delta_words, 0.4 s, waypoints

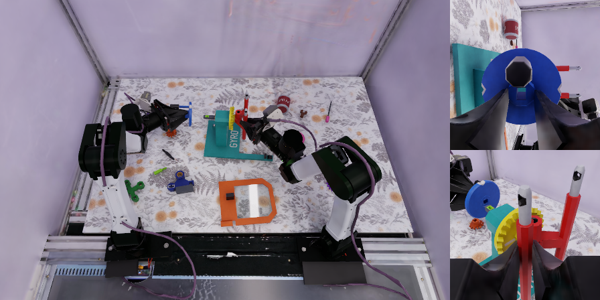R 57 784 582, -68 -15 72, 73 0 69, 14. L -164 832 650, 75 11 65, 16 -99 -2, 27. Camera 965, -1 86 51, 100 1 0

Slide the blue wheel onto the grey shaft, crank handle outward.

R down 1 ccw 1 close 14 L right 26 up 14 near 18 tipnear 2 cw 7 tipright 8 close 27
